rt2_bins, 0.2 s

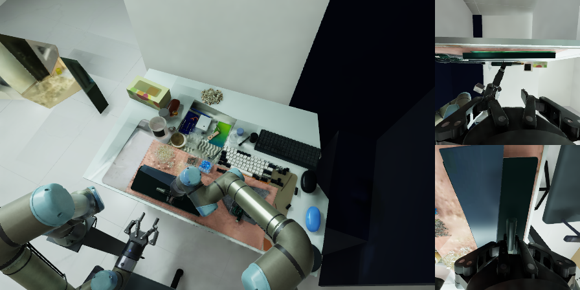R 295 209 64, -7 39 -92, -99 5 10, 20. L 151 234 138, 100 -5 0, 5 100 0, 60. Camera -6 -126 1307, 44 15 -88, 33 -94 0

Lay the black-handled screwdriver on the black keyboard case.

0 128 128 127 128 128 128 255 128 128 128 128 128 128 81
